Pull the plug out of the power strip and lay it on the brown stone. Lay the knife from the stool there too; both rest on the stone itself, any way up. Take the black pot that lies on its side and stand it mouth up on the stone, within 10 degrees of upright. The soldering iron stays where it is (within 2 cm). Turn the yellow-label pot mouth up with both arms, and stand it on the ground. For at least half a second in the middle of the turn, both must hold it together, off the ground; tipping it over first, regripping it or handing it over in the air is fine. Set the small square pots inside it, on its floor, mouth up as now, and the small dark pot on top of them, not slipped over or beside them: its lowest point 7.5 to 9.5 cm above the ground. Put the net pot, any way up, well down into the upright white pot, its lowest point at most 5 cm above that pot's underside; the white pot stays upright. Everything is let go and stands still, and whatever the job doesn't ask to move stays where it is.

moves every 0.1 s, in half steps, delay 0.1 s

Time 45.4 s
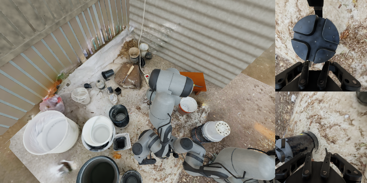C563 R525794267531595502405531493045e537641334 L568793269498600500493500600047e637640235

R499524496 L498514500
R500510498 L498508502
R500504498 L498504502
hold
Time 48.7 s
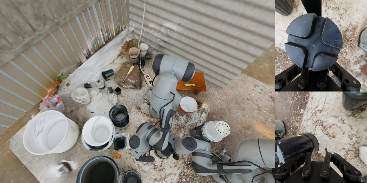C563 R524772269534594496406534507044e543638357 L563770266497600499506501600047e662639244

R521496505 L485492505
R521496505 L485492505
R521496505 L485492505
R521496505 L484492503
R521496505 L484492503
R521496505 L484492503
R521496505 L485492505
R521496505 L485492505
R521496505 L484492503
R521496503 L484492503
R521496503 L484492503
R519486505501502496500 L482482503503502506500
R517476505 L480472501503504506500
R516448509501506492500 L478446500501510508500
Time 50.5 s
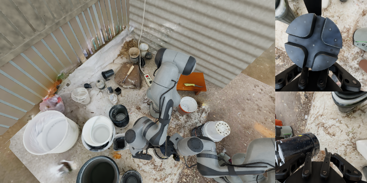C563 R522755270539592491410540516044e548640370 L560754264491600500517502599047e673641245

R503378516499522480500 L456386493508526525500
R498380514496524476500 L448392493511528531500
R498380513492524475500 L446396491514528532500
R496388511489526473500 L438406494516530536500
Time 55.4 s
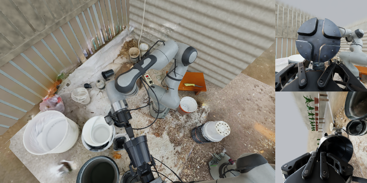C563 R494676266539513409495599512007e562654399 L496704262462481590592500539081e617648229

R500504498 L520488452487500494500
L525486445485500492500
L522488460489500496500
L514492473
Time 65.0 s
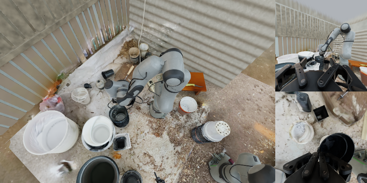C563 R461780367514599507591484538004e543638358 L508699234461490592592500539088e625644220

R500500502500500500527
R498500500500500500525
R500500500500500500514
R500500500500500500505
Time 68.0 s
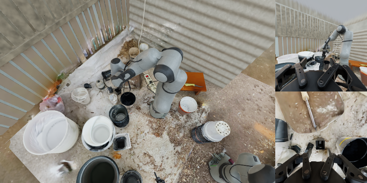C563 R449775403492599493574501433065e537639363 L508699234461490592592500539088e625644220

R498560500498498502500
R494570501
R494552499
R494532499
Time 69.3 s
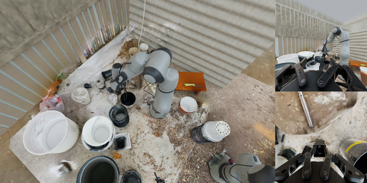C563 R448789402491599492574501433050e524641363 L508699234461490592592500539088e625644220

R500484500500500500460
R500466500500500500460
R502426500500502498460
R506400501
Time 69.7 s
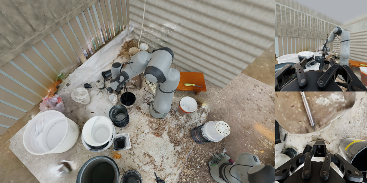C563 R447785402491599493574502433048e529640363 L508699234461490592592500539088e625644220

R506396501
R506410499
R504442499
R504460499
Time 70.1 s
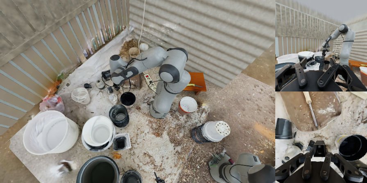C563 R448765402491599492574501433048e545638362 L508699234461490592592500539088e625644220

R504484501
R502494500
hold
hold
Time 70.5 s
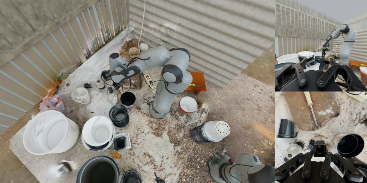C563 R448762402491599492574501433048e548638361 L508699234461490592592500539088e625644220

hold
hold
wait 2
R505494495500490502490
R509488490500482502490
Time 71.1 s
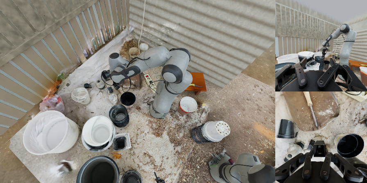C563 R448762402492599493575501434048e549639361 L508699234461490592592500539088e625644220

R519478481500470500490
R522472476500458500490
R529470469500448502490
R533474466500444502490
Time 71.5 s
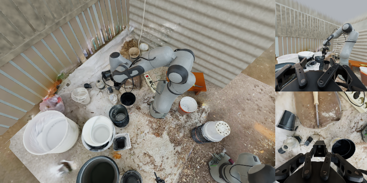C563 R452757398494599491590502456048e556639361 L508699234461490592592500539088e625644220

R538480461502444500490
R536484461502444502490
R538490459500444502490
R542494458500444502490
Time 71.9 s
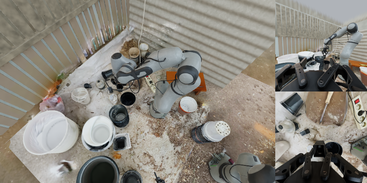C563 R460753390497600491600503497048e568642361 L508699234461490592592500539088e625644220

R542496458502442500490
R540498459502442502490
R540498459500444502490
R540500459500446502490
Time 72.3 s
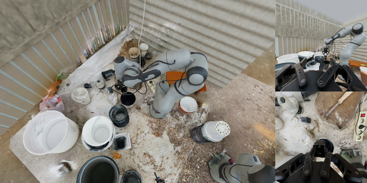C563 R468752382500600492592503540048e579647363 L508699234461490592592500539088e625644220

R534514464500454500490
R527532469500460500490
R511570482500478500490
R497596492498494502490
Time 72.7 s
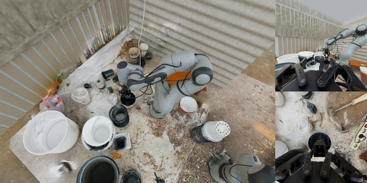C563 R475756375503600493575502567048e585650365 L508699234461490592592500539088e625644220

R492614499
R490608500
R489582498
R492564499
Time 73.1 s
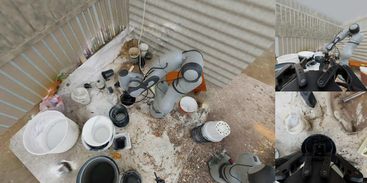C563 R475778375503600493574503567048e570643366 L508699234461490592592500539088e625644220

R494540499
R496528499
R496512499
R498504500
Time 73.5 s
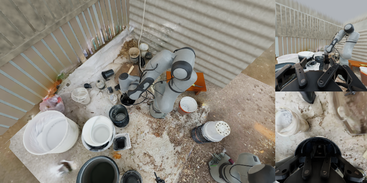C563 R474786375502600493574503568048e559640367 L508699234461490592592500539088e625644220

hold
hold
R498500498500500500514
R498500498500500500508
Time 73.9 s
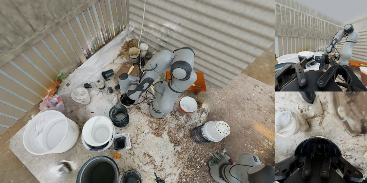C563 R474786375502600493574503568048e558640367 L508699234461490592592500539088e625644220

R498500498500500500508
hold
hold
hold
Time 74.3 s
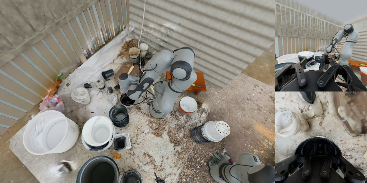C563 R474786375502600493574503568056e559640367 L508699234461490592592500539088e625644220

hold
R500482500
R500464500
R502428500
R505410503
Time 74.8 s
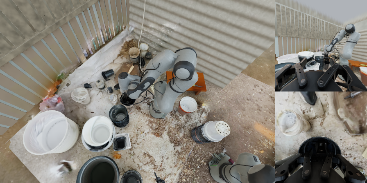C563 R473781374502600493574503568056e564642367 L508699234461490592592500539088e625644220

R496414511502492500500
R485434517502486500500
R455472534504470499500
R435494546504456499500
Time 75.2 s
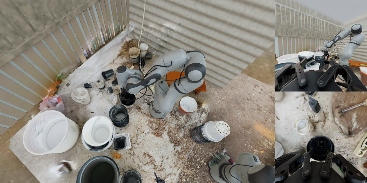C563 R470765377502600494567503574056e574645367 L508699234461490592592500539088e625644220

R421510558506450499500
R417508561506448501500
R422506556505448503500
R424512555502450502500
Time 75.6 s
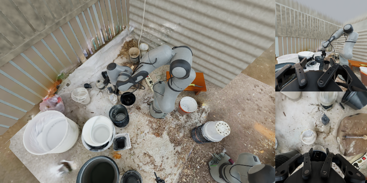C563 R454766388502600499535500594056e554640369 L508699234461490592592500539088e625644220

R429516551502454502500
R429516551504456501500
R437516545504458501500
R440516543502460502500
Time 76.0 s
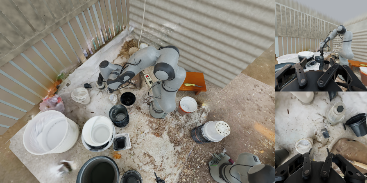C563 R439769398501600503500497600056e535640366 L508699234461490592592500539088e625644220

R451514535502466502500
R459512531502474502500
R475508520500482500500
R484504515500488500500
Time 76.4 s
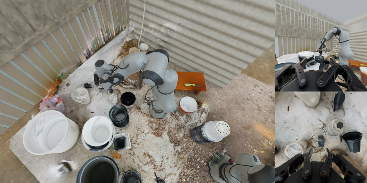C563 R429772405499600506477494597056e521642360 L508699234461490592592500539088e625644220

R495500507
hold
hold
hold
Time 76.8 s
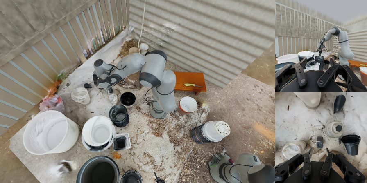C563 R428772406499600506474494596056e517643358 L508699234461490592592500539088e625644220

R500518500500496500493
R495536497500490498493
R491566497502488498495
R487580498502488498500
R492564501502494500500
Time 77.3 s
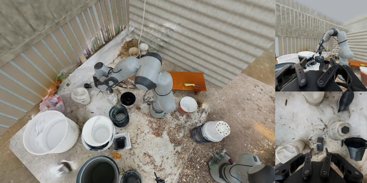C563 R427782406500600506467494594049e511645355 L508699234461490592592500539088e625644220

R495540505
R498510502
hold
hold
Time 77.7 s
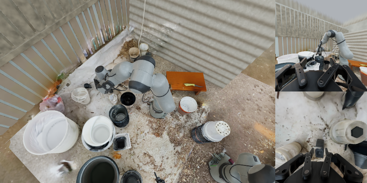C563 R427789406500600507466494594049e503649353 L508699234461490592592500539088e625644220

hold
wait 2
R500500500500500500460
R500500500500500500460
R500500500500500500460
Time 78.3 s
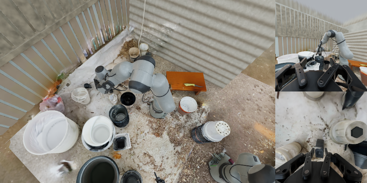C563 R426789406500600507466494594040e503649353 L508699234461490592592500539088e625644220

R500500500500500500466
R500478500500500500467
R500458500500500500467
R502414500498500500467
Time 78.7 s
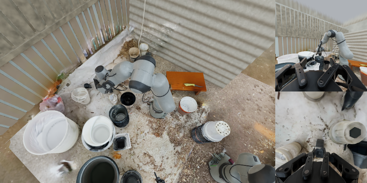C563 R426787406499600507465493594034e506648354 L508699234461490592592500539088e625644220

R504390499
R506386499
R506400499
R504436499
